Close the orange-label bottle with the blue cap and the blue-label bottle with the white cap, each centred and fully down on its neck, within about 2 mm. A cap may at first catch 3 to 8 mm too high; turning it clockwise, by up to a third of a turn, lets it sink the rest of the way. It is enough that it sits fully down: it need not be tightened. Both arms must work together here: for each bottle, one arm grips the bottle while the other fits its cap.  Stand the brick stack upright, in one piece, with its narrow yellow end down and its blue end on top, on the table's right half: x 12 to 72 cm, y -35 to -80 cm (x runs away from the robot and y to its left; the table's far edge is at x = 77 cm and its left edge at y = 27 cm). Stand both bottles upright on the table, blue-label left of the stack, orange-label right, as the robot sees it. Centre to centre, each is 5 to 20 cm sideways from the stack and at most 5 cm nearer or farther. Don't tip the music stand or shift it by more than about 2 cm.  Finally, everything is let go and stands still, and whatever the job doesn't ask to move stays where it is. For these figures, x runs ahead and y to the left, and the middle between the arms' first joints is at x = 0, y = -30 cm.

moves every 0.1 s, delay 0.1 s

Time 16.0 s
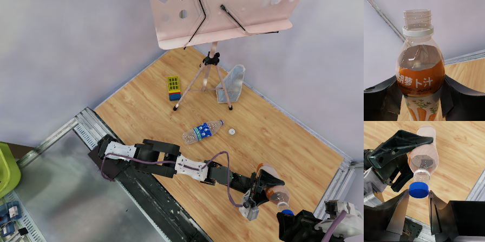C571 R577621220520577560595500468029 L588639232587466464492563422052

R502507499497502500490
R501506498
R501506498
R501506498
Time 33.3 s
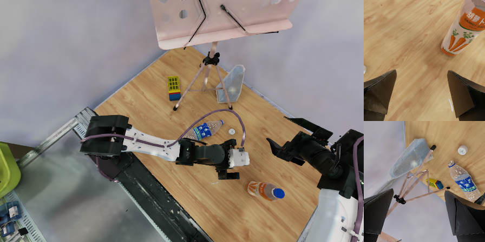C571 R591629284507575566461562432085 L559658259591540492496491401086

R493507501496502502500 L465489549492492533500
R482525502488505506500 L460492546490493535500
R473542503480507509500 L456495543489494536500
R463563504471511510500 L454499540487494537500
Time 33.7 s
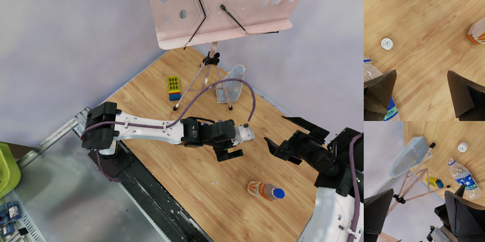C571 R587629285505577564459560431085 L554656277577564500511487402086

R460581504464513511500 L451509537486494540500
R462591503460515508500 L448515534485494541500
R464591500459516504500 L447512531485494539500
R477582500465514500500 L451510525485496534500
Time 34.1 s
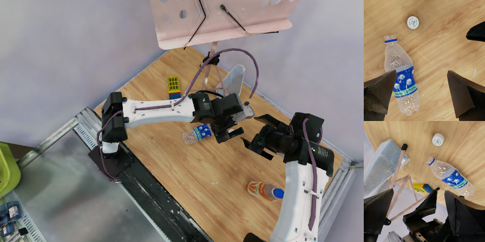C571 R571649289499592540449534421085 L547657293554584499526483405086

R488573501470512498500 L455508520486497530500
R501561502478509497500 L464511513487499524500
R508553502483507497500 L471515508489500520500
R511543497486506497500 L478512500491501514500
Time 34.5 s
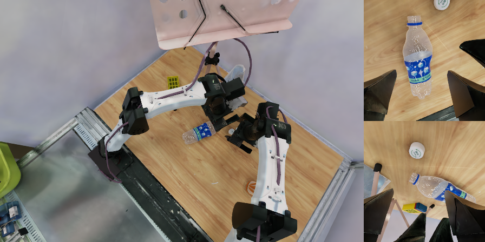C571 R564668295499598519444515419085 L540662303533594494538481409086

R510534496489504497500 L484507496493502509500
R508524494491503498500 L488497494495503505500
R508518491492502498500 L491490495497503502500
R507514491492502498500 L492489496497503502500
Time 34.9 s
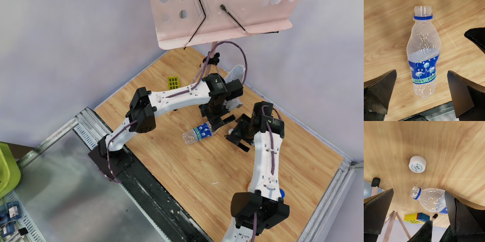C571 R565675297500599514442512420085 L538668304524596490540480411086

R506514490492502498500 L492489496497503502500
R505514490492502498500 L493490496497503502500
R505517488492502498500 L492490496497502502500
R505517488492502498500 L492490496497502501500
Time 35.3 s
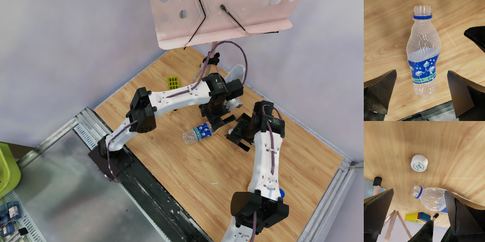C571 R565674297501599515441512420085 L538668304524596489540480410086

R506517488492502498500 L492490496498502501500
R506517488492501499500 L492490496498502501500
R506517488492501499500 L492490496498502501500
R505517488492501499500 L492490496498502501500
R504517489492501499500 L492490496498502501500
R504517489492501499500 L492490496498502501500
R504517489492501499500 L493491497
R504517489492501499500 L495491498
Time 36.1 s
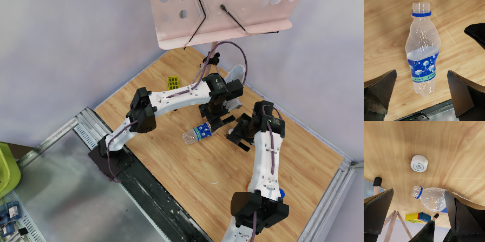C571 R566674297501599515441512420085 L537668303523597488539480410086

R504517489492501499500 L498491499
R504515490493501499500 L499491500
R503510493495501499500 L500491500
R502502496 L500491501
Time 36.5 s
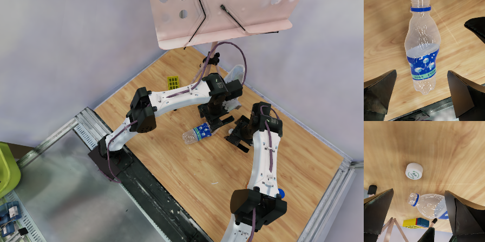C571 R566678295501600509441508420085 L536668303521597487539479410086

R502498499 L500491501
R502497499 L500491501
R502497500 L501491501
R502497500 L501491501
R502497500 L501491501
R502498500 L501491501
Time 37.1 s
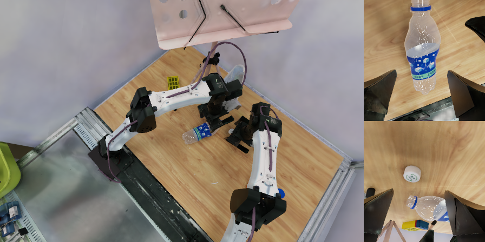C571 R566679294501600508441507420085 L535668303521597486538479410086

R502498500 L501491501
R501501500 L501496500500500499500
R501504499499500499500 L502501499500500500500
R500509499498500500500 L502509498499500502500
R500513499 L503517497499500503500
R500517499497500500500 L504525496499500505500
R499518499497500500500 L504532494498500506500
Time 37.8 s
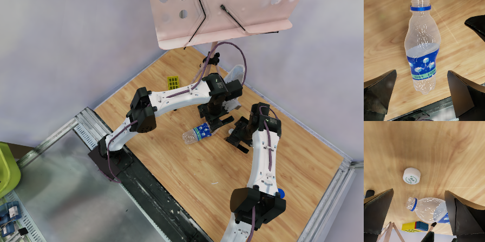C571 R566680294501600506441506420085 L535668303520597486539479410086

R499517500497500500500 L505535495498500507500
R500516501497500501500 L506533494499500506500
R501513502 L508526494500500504500
R501510501 L507521493500500503500
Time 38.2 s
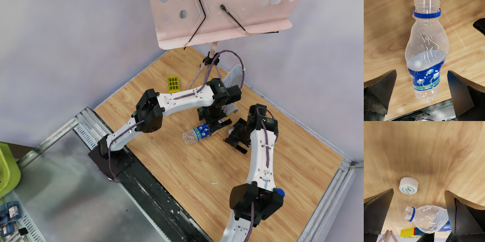C571 R566685294500600503441503419085 L535677303513598484540480411086

R499507499 L508515494
R499504499499500500500 L509513495501499501500
R499504499 L509510496
R500504499 L509509496
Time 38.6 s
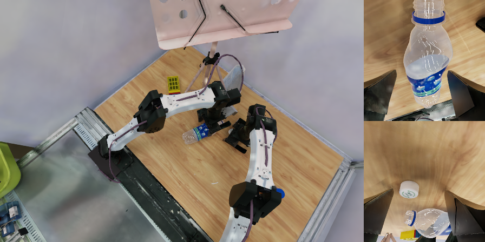C571 R566687294500600503441502419085 L534681302511598483540480411086

R500504499 L508507496
R500503499 L508507496
R500502500 L508507496
R500502500 L508507496
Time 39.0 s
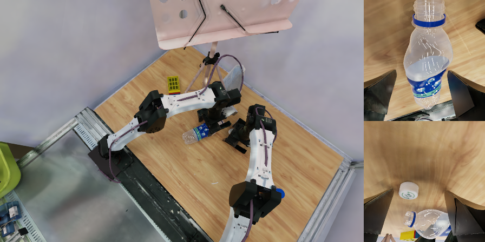C571 R566687294500600502441502419085 L535681302511598483540480411086

R500502500 L508507496
R500502499 L508507496
L507507495
L507507495
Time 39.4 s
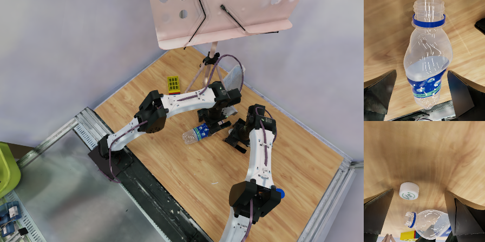C571 R566687294500600502441502419085 L535681302511598483540480411086

L506506496
L505505498
L505505500
L505505500
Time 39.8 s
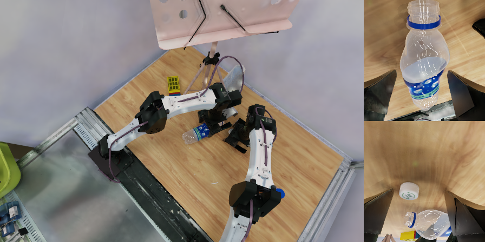C571 R566687294500600502441502419085 L535681301511598483540480411086

L505505500
L505505500
L505505500
L505505500
L504504500
L503503500
L503501500
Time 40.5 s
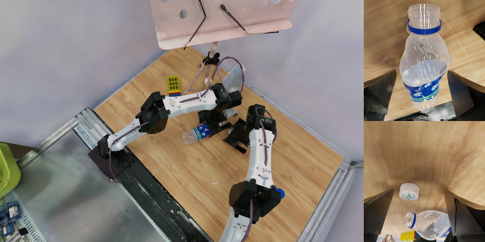C571 R566687294500600502441502420085 L536682301511598483541480411086

L503500500
L503501500
L502501500
L502501500
L502501500
R500500499500500500460 L502501500501500500460
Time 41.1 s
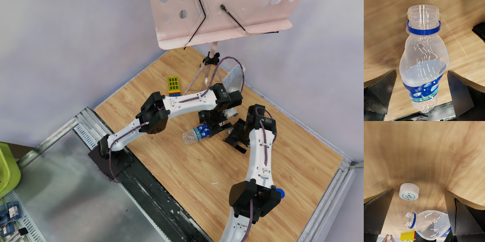C571 R566687294500600502441502420085 L536682301511598483541480411086

R500500499500500500460 L502501500501500500460
R500500499500500500460 L501502500501500500460
R500500499500500500460 L501502500501500500460
R500500499500500500460 L500502500501500500460
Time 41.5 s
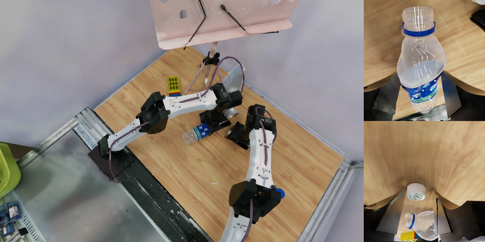C571 R566688294500600502441502420036 L536682301511598483541480411065

R500500499500500500471 L500502500501500500460
R499500500500500500471
R499500500500500500471
L499490502502500498490
L498478504502499495490
R500498498 L495457509506499487490
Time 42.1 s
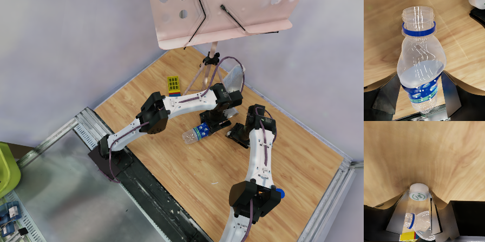C571 R566688294500600502441502420029 L537682301511598483541480411065

R500495497 L492437515510498479490
R499480491503497500490 L491425521515499470490
R498465484505493501490 L497421526519499463490
R498446475511483501490 L500433527524503461490
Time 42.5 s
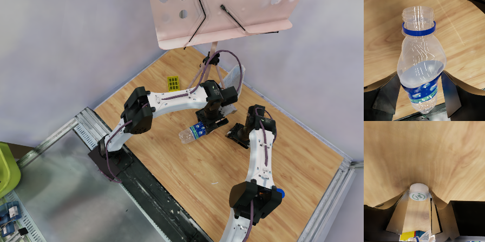C571 R566687292500600501441501419029 L532670301524596489539480410065

R500427478519472501490 L504447525528506463490
R506420485527465500490 L509457517533510466490
R510421492531461499490 L514458513536512468490
R507434494530458496490 L519455505539514469490
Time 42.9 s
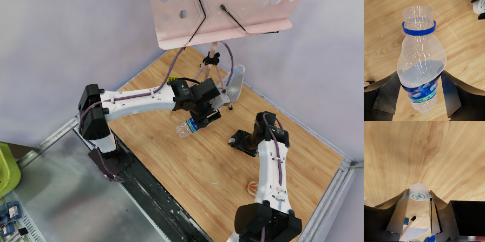C571 R565673282497599510458508410029 L528657305552585508530490405065

R502446493527455494490 L522452499540515470490
R498451493525454491490 L521454497541513469490
R497449494525453489490 L520457497541511469490
R496446495524454486490 L518461497539508469490
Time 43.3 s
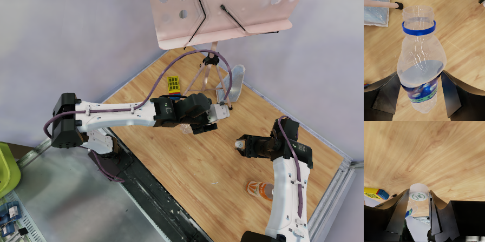C571 R566660276494596526493526404029 L530651301573565521514516402064

R494444494524454484490 L519461497537507468490
R491446494522454483490 L518461497534504467490
R488448493520454482490 L516460497532503467490
R485450494518455481490 L514459496529501467490
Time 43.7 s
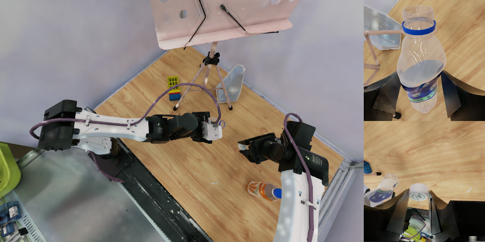C571 R564648273493592538533539414029 L533651296586542528509542410064

R482449495517455480490 L513460495526500467490
R479443497518454479490 L511466496522498470490
R476439498519453479490 L507474496519497473490
R475437497519453479490 L504474498516496476490
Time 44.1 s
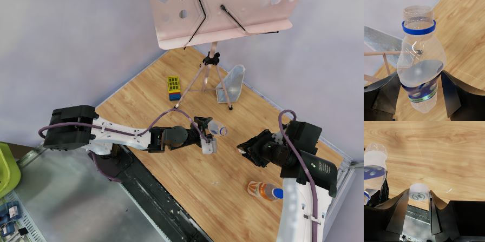C571 R560639270491590543572535440029 L538648292594512531518559421064

R475438496519454479490 L501473498514496478490
R475440496518455480490 L499473500511497481490
R473442495518455480490 L497476500508497484490
R472444496518456481490 L495481502506497488490
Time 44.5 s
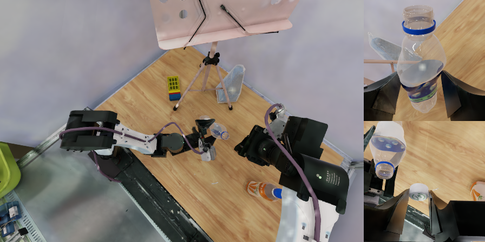C571 R554628269490588547592526472029 L539645291595498532527563427064

R472448497518456481490 L495485502504498491490
R473456500517461483490 L494489502503498494490
R476463504516464485490 L494493501502499495490
R479475509514471489490 L495495501502499496490
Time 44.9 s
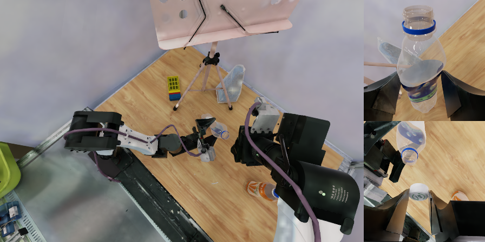C571 R547618268486585550599511509029 L540642291594490533532563429064

R481482514514476491490 L495497501502499497490
R485490518512482494490 L495497501
R487495520511487496490 L495497501
R492493518511491498490 L495497501
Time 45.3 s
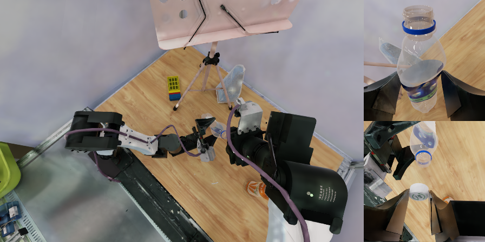C571 R543618269483585550596503528029 L539642291594489534533563429064

R495489516511493499490 L495497501
R496484514511494499490 L495497501
R496481512511494499490 L495497501
R495482511511495500490 L495497501
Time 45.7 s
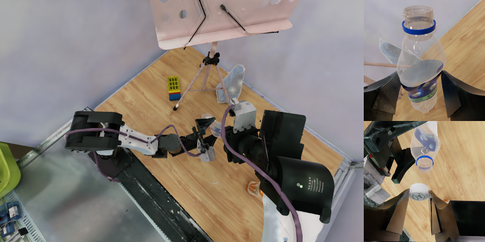C571 R542620270482585549595502530029 L539642291594489534533563429064

R495482511511495500490 L495497501
R495482511511495500490 L496497500501500498467
R495481510510495500490 L498498500501500499476
R495481509510495500490 L499499500500500499485
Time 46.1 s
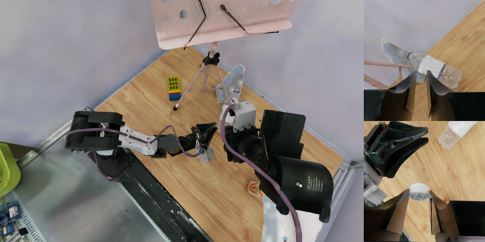C571 R542621271483585550595502531029 L538641291593488534534563430008

R500500500500500500490
hold
hold
R499497503
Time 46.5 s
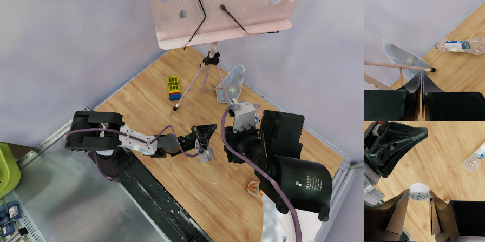C571 R542622270483586548595502530029 L538641291593487534535563430000

R498495505503499501490 L500502500
R498494505503499501490
R498494505504499501490
R498494505504499501490
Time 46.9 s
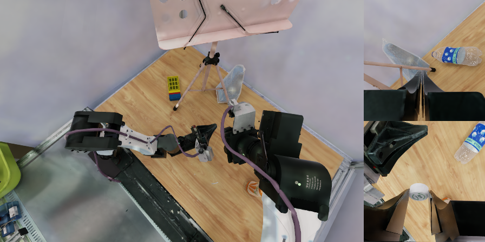C571 R543622269484586547595502530029 L538641291593487534534563430000

R498495505503499501490
R498495505503499501490 L500500500
R498494505503499501490 L500499500
R498494505504499501490
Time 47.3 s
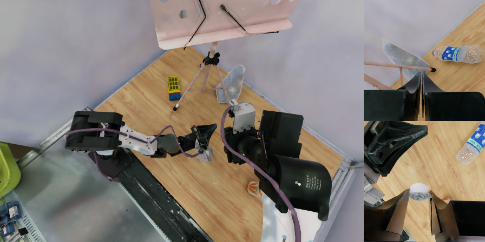C571 R543622269484586547595502530029 L538641291593487534534563430000

R498494505504499501490
R498495505503499501490
R498495505503499501490
R498495505503499501490
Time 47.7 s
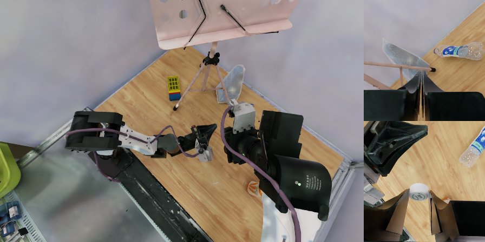C571 R543622269484586547595502530029 L538641291593487534534563430000

R498494505503499501490
R498494505504499501490
R498495505503499501490
R498495505503499501490 L500498500
